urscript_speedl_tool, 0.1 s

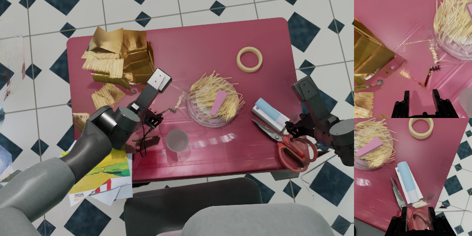R 318 1161 259, -21 90 37, 88 0 48, 37. L -71 1236 304, 26 90 35, 80 0 -60, 42. Camera 1286, 0 97 22, 100 0 0

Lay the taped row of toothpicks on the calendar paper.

speedl(in_tool([0.000, 0.000, 0.000, 0.00, 0.00, 0.00]), a=5) # right
rq_move(117) # right
speedl(in_tool([-0.130, -0.050, -0.039, -0.12, -0.06, 0.14]), a=5) # left
rq_move(104) # left
